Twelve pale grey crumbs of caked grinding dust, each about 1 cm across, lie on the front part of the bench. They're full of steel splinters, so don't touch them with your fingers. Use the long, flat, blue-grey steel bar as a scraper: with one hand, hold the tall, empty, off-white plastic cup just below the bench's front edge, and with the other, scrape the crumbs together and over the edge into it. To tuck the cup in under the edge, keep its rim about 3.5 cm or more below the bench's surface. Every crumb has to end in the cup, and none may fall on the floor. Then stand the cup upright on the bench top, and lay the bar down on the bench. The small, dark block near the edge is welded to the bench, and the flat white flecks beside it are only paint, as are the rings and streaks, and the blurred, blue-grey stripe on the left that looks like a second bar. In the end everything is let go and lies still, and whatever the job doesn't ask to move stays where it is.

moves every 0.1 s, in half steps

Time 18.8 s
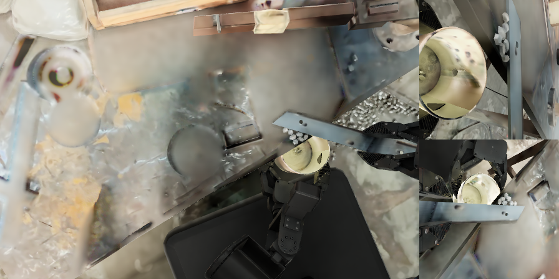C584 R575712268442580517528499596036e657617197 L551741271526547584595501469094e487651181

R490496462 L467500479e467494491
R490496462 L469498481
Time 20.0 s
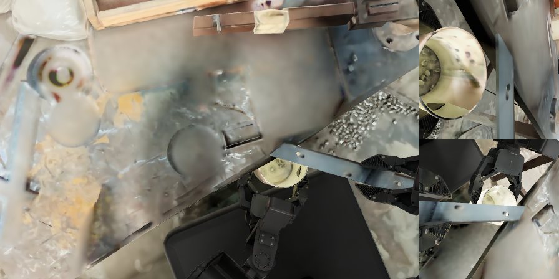C584 R574713254443581517527499596036e657610190 L541741265527547584595501469094e479649177

R494494499
R496494499
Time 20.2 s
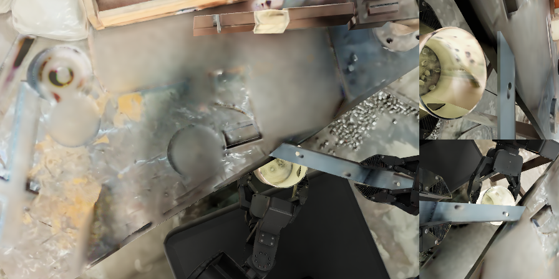C584 R573712254443580517527499596036e657610190 L541741265527547584595501469094e479649177

R498496500
hold
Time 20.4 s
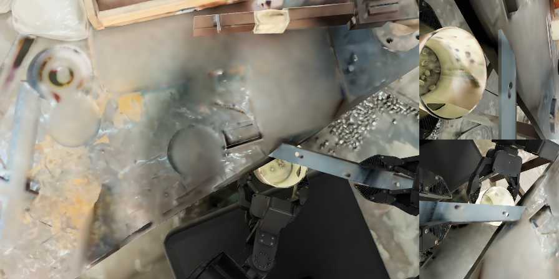C584 R573712254442580516527499596036e657610190 L541741265527547584595501469094e479649177

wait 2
R493476505500496500490
R486454510500492502490
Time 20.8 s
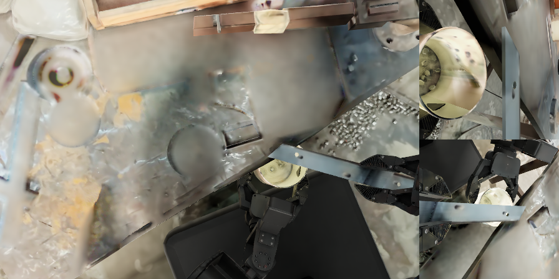C584 R572709254442580515525500597036e657610191 L541741265527547584595501469094e479649177

R452462549501488506490
R423484579503484509490
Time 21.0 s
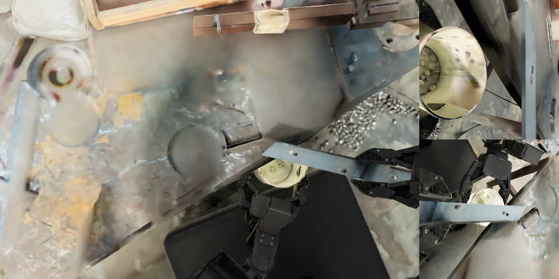C584 R570707256441580512522502598036e658611193 L541741265527547584595501469094e479649177

R400490606506482511490
R397492605504482511490
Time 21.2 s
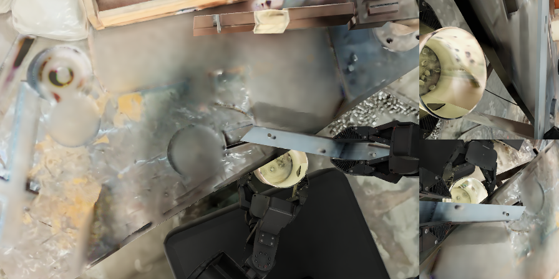C584 R558706268436577508514501599036e654624205 L541741265527547584595501469094e479649177

R396492607504482511490
R396490609504482513490
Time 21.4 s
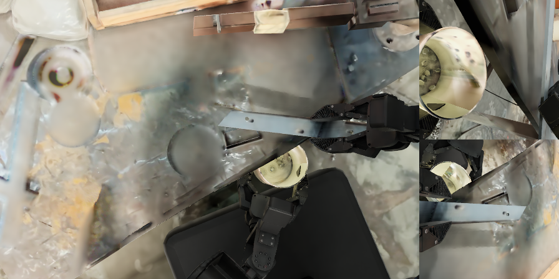C584 R548705277433574504507502600036e649633215 L541741265527547584595501469094e479649177

R407498601504484511490
R417504590505486509490
